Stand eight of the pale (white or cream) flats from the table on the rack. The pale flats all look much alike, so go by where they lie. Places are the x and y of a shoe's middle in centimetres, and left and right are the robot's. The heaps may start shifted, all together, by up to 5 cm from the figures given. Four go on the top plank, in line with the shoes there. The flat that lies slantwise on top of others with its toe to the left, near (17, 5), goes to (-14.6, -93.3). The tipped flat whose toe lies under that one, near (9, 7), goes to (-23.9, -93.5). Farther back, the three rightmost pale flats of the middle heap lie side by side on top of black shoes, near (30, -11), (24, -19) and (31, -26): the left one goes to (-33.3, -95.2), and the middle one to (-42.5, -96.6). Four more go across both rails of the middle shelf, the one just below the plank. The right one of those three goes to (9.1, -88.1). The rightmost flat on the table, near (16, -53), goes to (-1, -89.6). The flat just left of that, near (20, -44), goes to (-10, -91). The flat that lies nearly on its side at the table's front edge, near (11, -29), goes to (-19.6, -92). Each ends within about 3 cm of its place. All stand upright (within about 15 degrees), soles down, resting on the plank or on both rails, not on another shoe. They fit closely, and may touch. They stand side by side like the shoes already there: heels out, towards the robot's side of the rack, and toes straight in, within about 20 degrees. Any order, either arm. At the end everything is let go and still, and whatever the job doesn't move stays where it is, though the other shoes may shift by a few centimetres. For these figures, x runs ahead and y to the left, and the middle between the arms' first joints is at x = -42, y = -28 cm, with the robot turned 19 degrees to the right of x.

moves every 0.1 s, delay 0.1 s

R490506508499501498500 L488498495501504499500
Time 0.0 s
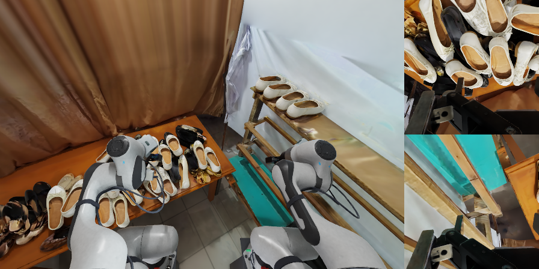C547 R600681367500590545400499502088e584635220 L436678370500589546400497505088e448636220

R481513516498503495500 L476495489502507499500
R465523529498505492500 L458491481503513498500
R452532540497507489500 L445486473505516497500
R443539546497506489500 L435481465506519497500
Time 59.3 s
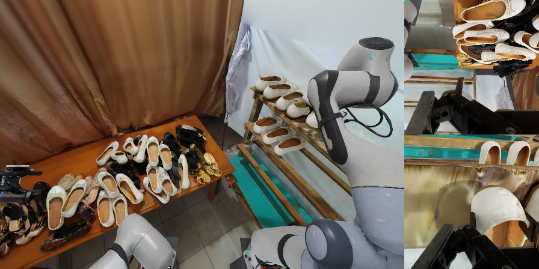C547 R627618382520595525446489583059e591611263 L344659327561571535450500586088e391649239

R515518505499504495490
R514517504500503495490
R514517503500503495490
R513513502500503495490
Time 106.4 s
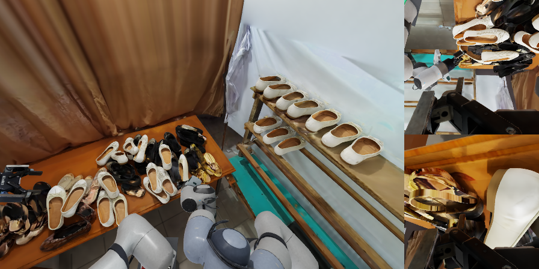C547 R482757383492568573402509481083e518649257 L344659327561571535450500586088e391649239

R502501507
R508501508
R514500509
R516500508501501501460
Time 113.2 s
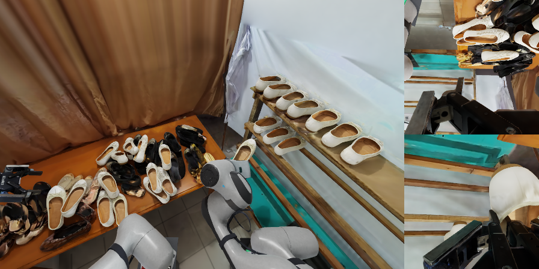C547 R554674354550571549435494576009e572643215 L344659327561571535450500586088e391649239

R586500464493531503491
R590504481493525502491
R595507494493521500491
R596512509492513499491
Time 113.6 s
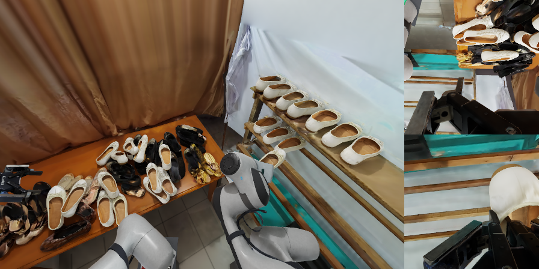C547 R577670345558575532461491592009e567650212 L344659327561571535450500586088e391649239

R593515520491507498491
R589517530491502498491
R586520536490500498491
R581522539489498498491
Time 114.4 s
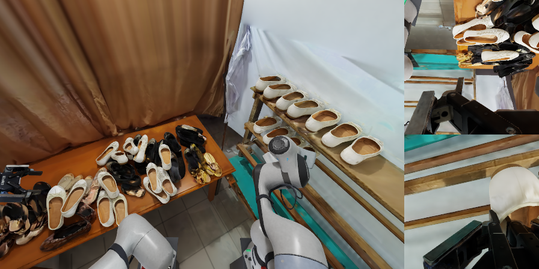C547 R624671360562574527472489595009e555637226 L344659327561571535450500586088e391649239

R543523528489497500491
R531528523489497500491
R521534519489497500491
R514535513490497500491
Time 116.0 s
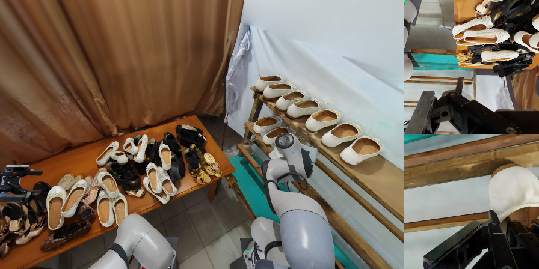C547 R636683369562575522471496596009e556624242 L344659327561571535450500586088e391649239

R501502501
hold
R498498500
R498498499
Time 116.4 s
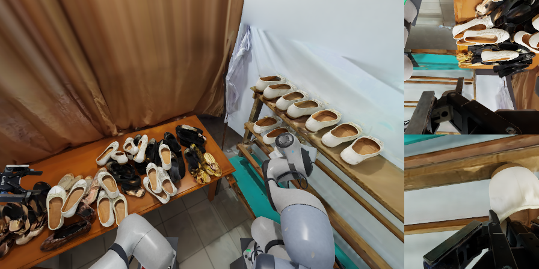C547 R637685369562576520471498596009e557623245 L344659327561571535450500586088e391649239

R498498499
R498498499
R498498499
R498499499
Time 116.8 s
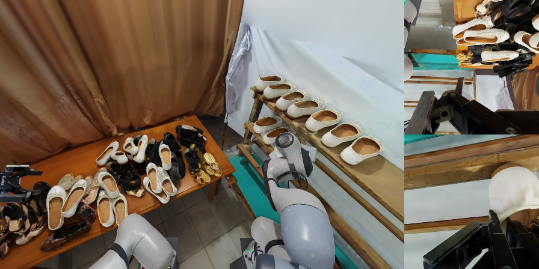C547 R637685370562576520470499595009e557623245 L344659327561571535450500586088e391649239

R498499499
hold
hold
hold
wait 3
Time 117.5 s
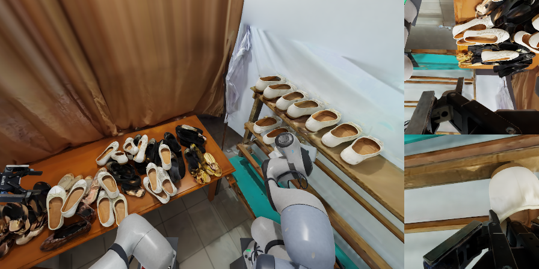C547 R637685369562576520470499595009e557623244 L344659327561571535450500586088e391649239

hold
R500499499501500500516
R500498499501500500516
R500498500501500500516
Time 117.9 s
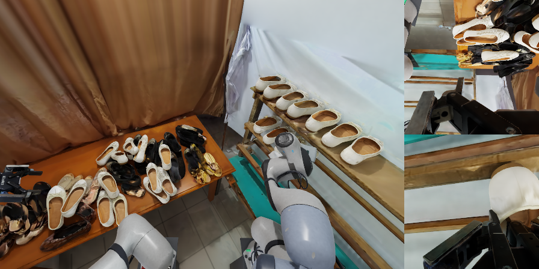C547 R637684369562576520470499595014e557623244 L344659327561571535450500586088e391649239

R499498499500500500506
R489490495
R480481491
R462470483
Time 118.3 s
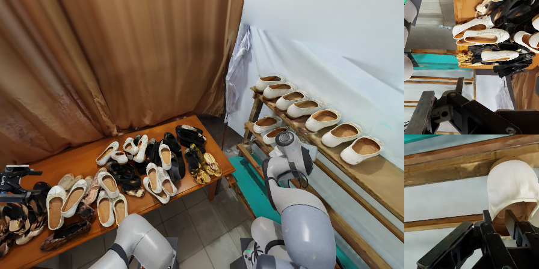C547 R636682370561576520471498596025e557623243 L344659327561571535450500586088e391649239

R448462476
R434461466501499498540
R426464460501499498540
R421473461500496498540
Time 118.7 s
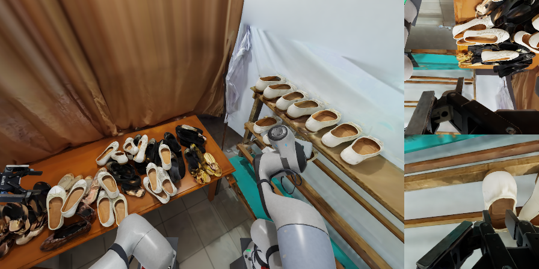C547 R620672364560578519471499596032e558629234 L344659327561571535450500586088e391649239

R419481466499493499540
R418496482497487501538
R417508497495481503526
R420522512492476505514
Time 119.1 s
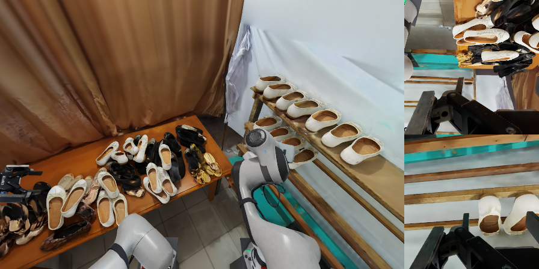C547 R593665355556579525461499592080e560638222 L344659327561571535450500586088e391649239

R423530522490472506500
R424536530488470506500
R422539537488469507500
R419541541488469508500
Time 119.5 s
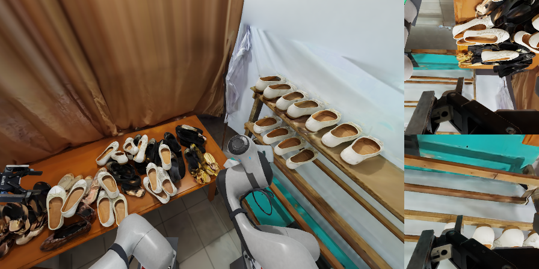C547 R568672358543584533436503576088e567636222 L344659327561571535450500586088e391649239

R418542542488470509500
R417542541489472509500
R416542540489473509500
R414542540490474509500
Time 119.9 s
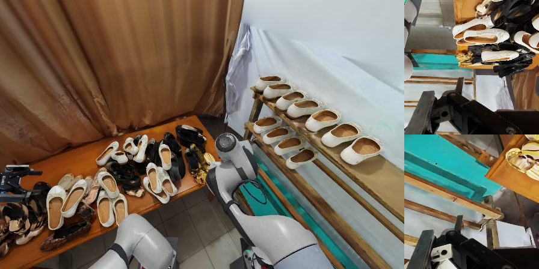C547 R543682367525590536415503552088e572625233 L344659327561571535450500586088e391649239

R413542539491475509500
R413543538491477509500
R412543538492478509500
R412543537492479510500
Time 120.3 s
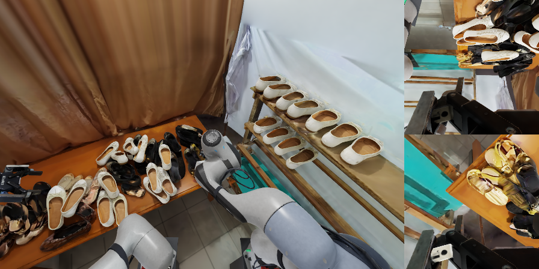C547 R518692376509594534404499528088e573615252 L344659327561571535450500586088e391649239

R412543538492480510500
R414543540493481510500
R414542543495481509500
R413543543495482510500
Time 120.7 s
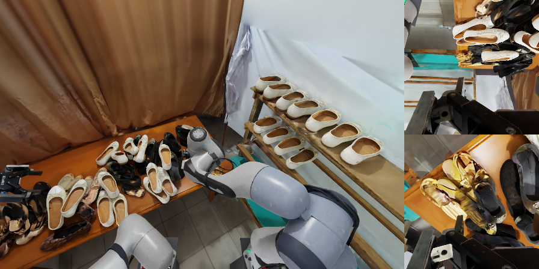C547 R493702384494596529401492507088e571611277 L344659327561571535450500586088e391649239

R411543542495483511500
R412541540494485512500
R412540536494487512500
R425534530495490510500
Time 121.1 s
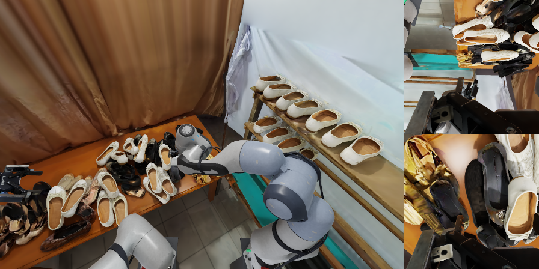C547 R470712394482596523402484488088e569615306 L344659327561571535450500586088e391649239

R438529525497493509500
R459519518499496506500
R476510512500498504500
R488504508
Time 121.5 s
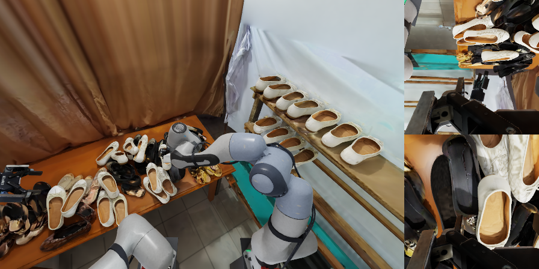C547 R453720399473595516405476482088e565625324 L344659327561571535450500586088e391649239

R494501506
R497502504
R497504503
R497504502
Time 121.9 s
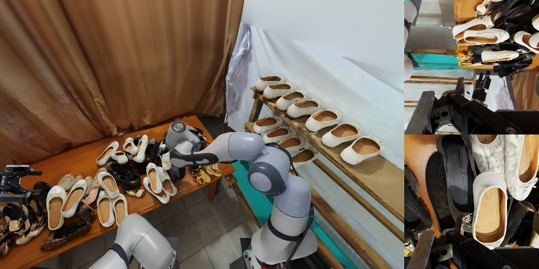C547 R452720400473595516405476481088e564626326 L344659327561571535450500586088e391649239

R497504501
R497503501
R497502500
R498501500
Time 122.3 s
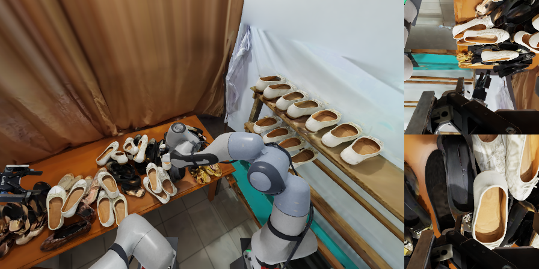C547 R451721401472595517405476480088e564627326 L344659327561571535450500586088e391649239

hold
hold
hold
hold
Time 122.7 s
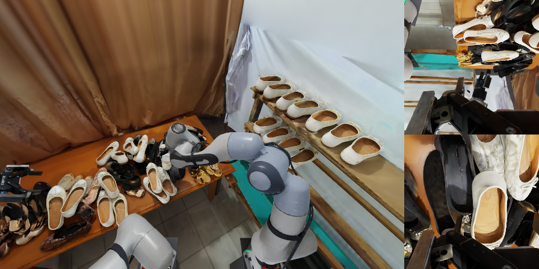C547 R451721401472594517405475481088e564627327 L344659327561571535450500586088e391649239

hold
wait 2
R497515502
R493530504
R487547506500499499500
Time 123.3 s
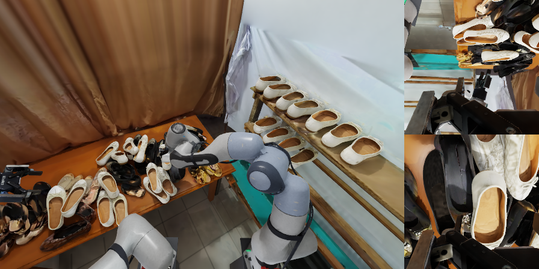C547 R451722401472594517405475481088e563628327 L344659327561571535450500586088e391649239

R481559507
R480556508
R481547508
R486530508
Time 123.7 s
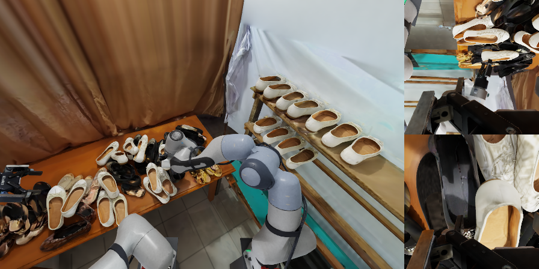C547 R447737402473595516405476480088e559635333 L344659327561571535450500586088e391649239

R491515507
R495503506
R498498504
R499498503502500499460
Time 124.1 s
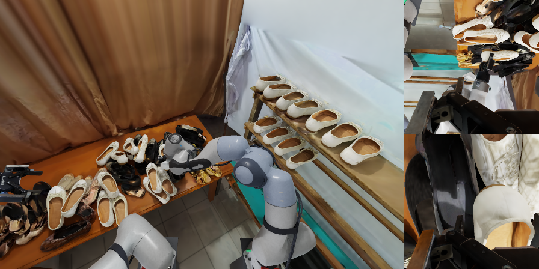C547 R444744403472595515405475480088e556640337 L344659327561571535450500586088e391649239

R500500502502500499460
R500501501502500499460
R500500501501500499460
R500499501501500500460
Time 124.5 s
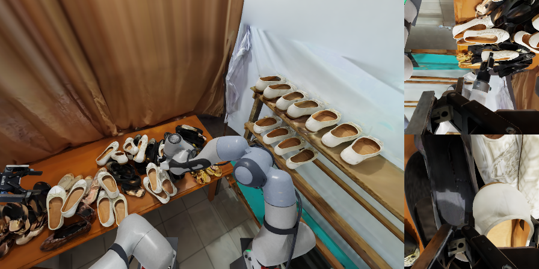C547 R444744404472595516405476480061e556640336 L344659327561571535450500586088e391649239

R501500501501500500460
R501488500501500500460
R501477500501500500460
R501457500
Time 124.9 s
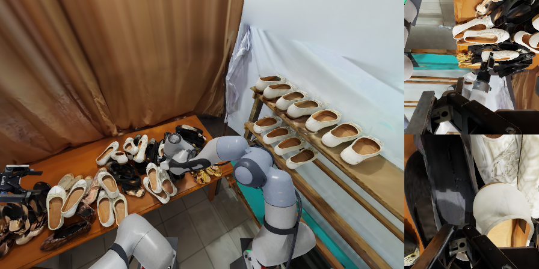C547 R444743404472595516405476480059e556639336 L344659327561571535450500586088e391649239

R502439499
R504433496
R507434494
R509454492
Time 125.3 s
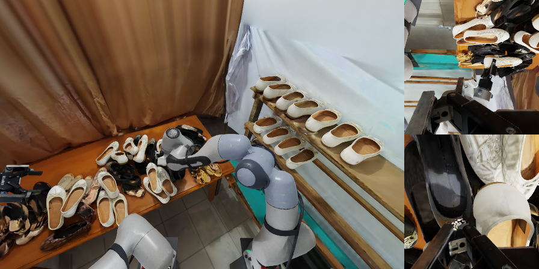C547 R442730406471594519405475481059e556636333 L344659327561571535450500586088e391649239

R510474492498498498490
R509489492498498499490
R508496493497498499490
R507496493497498499490
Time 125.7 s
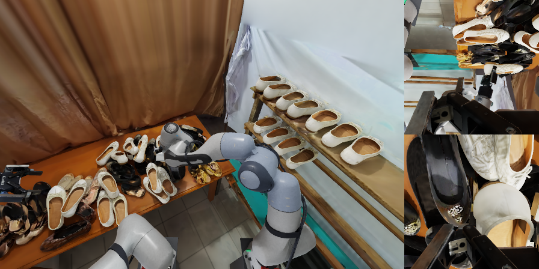C547 R442722406472594520405476481059e557633330 L344659327561571535450500586088e391649239

R507496493497498499490
R506495494498498499490
R505494495
R504495496
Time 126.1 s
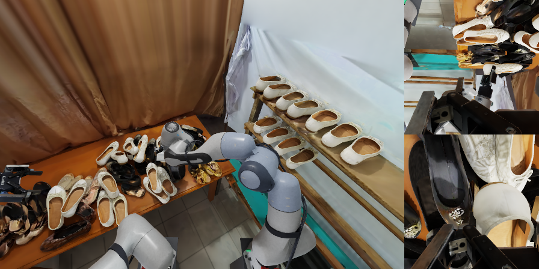C547 R443722405472595517405476481059e558633330 L344659327561571535450500586088e391649239

R503497496
R502499497
R502501498
hold
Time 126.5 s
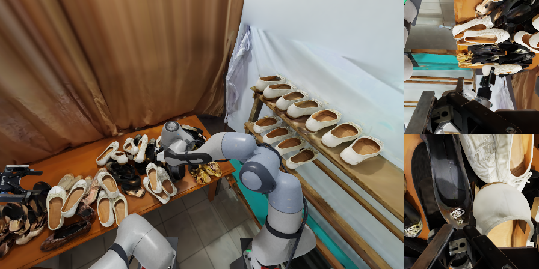C547 R444721404473595517405476480059e558631329 L344659327561571535450500586088e391649239

hold
R499500502
R498500502
R498499501
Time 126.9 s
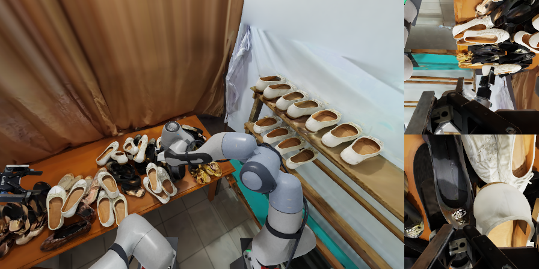C547 R445721404473595517405477480059e559631329 L344659327561571535450500586088e391649239

R498499501
R498499501
R498499501
R498499501
R498499501
R498499501
R498500501
R498500501
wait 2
R509491495500501500490
R519482488500503500490
R536467478500505499490
R553456468501506498490
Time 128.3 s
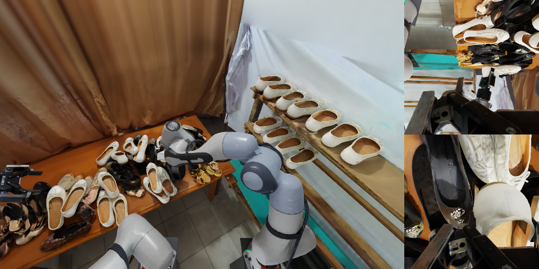C547 R445718403472594517405475482059e560629326 L344659327561571535450500586088e391649239

R568448460502507496490
R578445455502508494490
R583446452503509493490
R585447452503509492490
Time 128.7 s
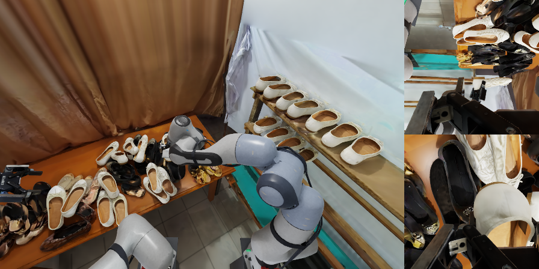C547 R458702394471594516405472489059e567617309 L344659327561571535450500586088e391649239

R584447453503510492490
R583446455503510493490
R582444456503510494490
R580444457503510495490
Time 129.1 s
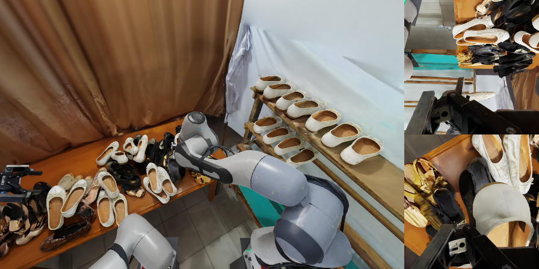C547 R479685380477595519403477497059e571611277 L344659327561571535450500586088e391649239

R577445455502510496490
R574446453502511496490
R572448451501511497490
R571450450501512497490
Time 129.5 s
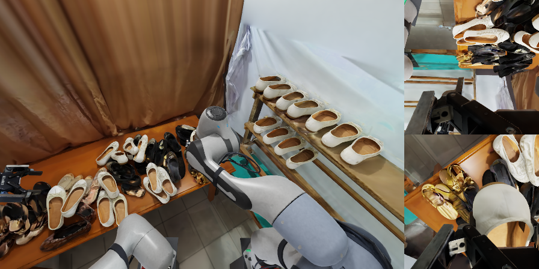C547 R500667368483596523402481507059e575615252 L344659327561571535450500586088e391649239

R570452448500513497490
R570454448500515497490
R571456448500517497490
R573456449501518496490
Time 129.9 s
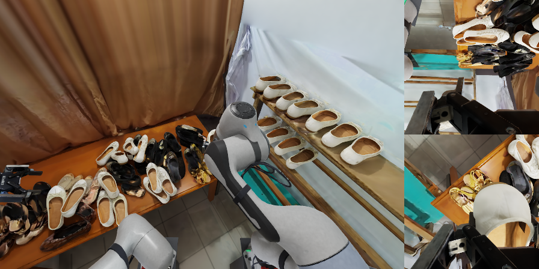C547 R520651353487596524403483518060e579622236 L344659327561571535450500586088e391649239

R575456449501520494490
R576455450501522494490
R576456449501524493490
R577457449501525493490
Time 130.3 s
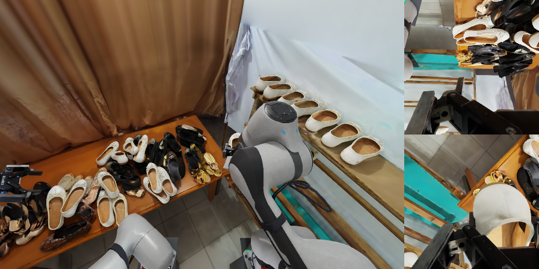C547 R539639337493597525407485533060e582631224 L344659327561571535450500586088e391649239

R577459448501527492490
R577460446501528492490
R577462445501529493490
R576462444501530493490
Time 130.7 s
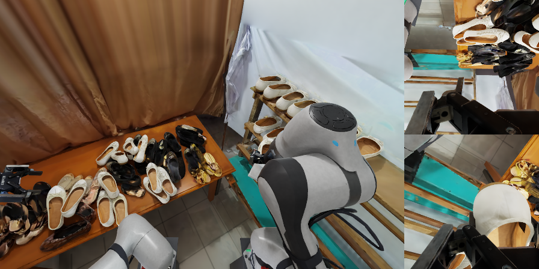C547 R559627320504597525415490552060e580637219 L344659327561571535450500586088e391649239

R577463444500530493490
R577464444500530493490
R581467451500529494490
R585469457500528494490
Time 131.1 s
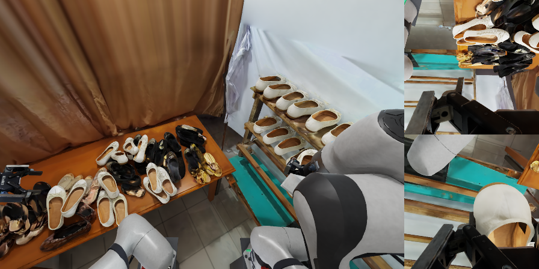C547 R580617302515596523431494572059e577640216 L344659327561571535450500586088e391649239

R590477471499524495490
R594483483498521495490
R593491501497516496490
R592496516497513497490
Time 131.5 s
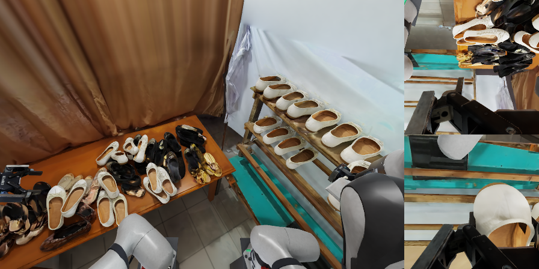C547 R605612293523595521447494585059e577640217 L344659327561571535450500586088e391649239

R589502532497509497490
R587507541496507497490
R585512545495505496490
R583513546495504496490
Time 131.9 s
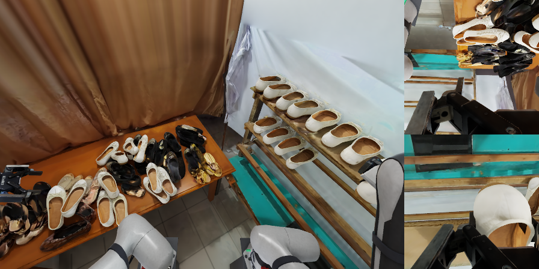C547 R629613300524595521453493588059e581636220 L344659327561571535450500586088e391649239

R578513543496503496490
R574512540496502496490
R564510534496502496490
R556508529496502495490
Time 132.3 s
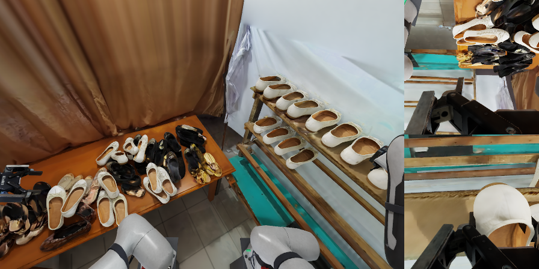C547 R649618313523595520454493588060e586630225 L344659327561571535450500586088e391649239

R546509524497502495490
R539510520497502495490
R528514515497502495490
R519518512496502495490
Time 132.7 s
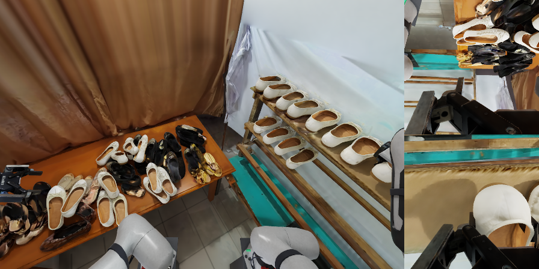C547 R660622320523595520454493588060e590627229 L344659327561571535450500586088e391649239

R514518508496502495490
R511517505497502495490
R511514502498503494490
R510513500498503495490
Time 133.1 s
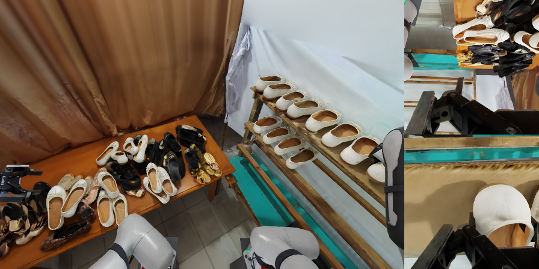C547 R662627322523596518453494588060e590627229 L344659327561571535450500586088e391649239

R509510499499503495490
R508507499499503495490
R508504499499503495490
R508503499499503495490
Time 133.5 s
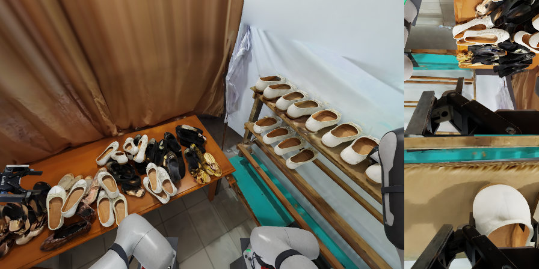C547 R662629323523596517453495588060e590627229 L344659327561571535450500586088e391649239

R508502499499503495490
R508502499499503495490
R506501499500503496490
R503500499500503497490
